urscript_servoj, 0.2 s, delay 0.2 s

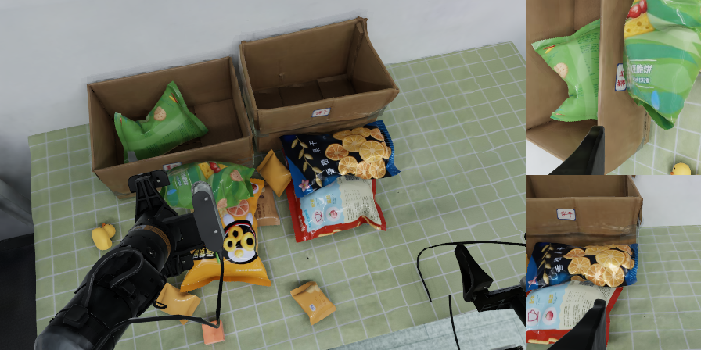R joints 1 -1 1 1 23 -1, 175 -298 263, 94 -1 -33, -1 -100 -1, 100. L joints -30 83 -45 35 21 29, 336 155 240, 61 -11 -78, -79 -6 -61, 100. Camera 95 62 839, 41 -9 -91, -21 -98 0
servoj([0.0096, -0.0230, 0.0097, 0.0253, 0.4088, -0.0224]) # right
rq_move(0) # right
servoj([-0.5158, 1.4557, -0.7831, 0.6143, 0.3652, 0.5147]) # left
rq_move(0) # left

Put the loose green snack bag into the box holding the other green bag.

servoj([-0.5487, 1.5553, -0.8430, 0.6482, 0.3673, 0.5430]) # left
